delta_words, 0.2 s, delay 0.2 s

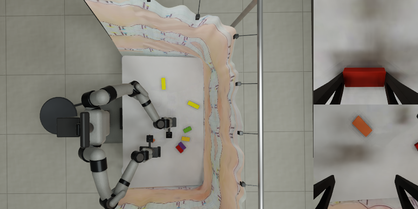R -58 1809 -295, 3 100 0, 100 -3 -1, 89. L 67 1976 -115, -1 100 0, -100 -1 0, 57. Camera 1991, -1 100 1, 100 1 0

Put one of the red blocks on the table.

R left 2 down 2 away 1 L right 1 tipaway 0 open 13
